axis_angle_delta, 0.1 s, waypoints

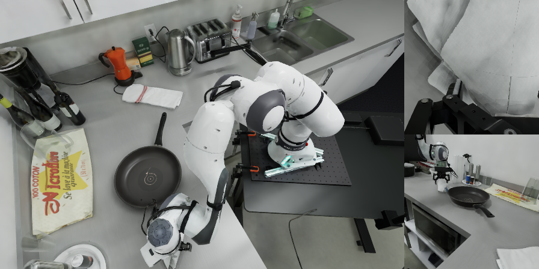R 476 430 253, -1 -1 -100, -100 9 0, 85. Camera 359 527 1218, 3 -56 -83, -100 -5 0

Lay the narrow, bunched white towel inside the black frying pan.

position: 0.2 0.1 -0.7; rotation: 0.87 -0.46 -0.17 0.5; gripper: 8.4
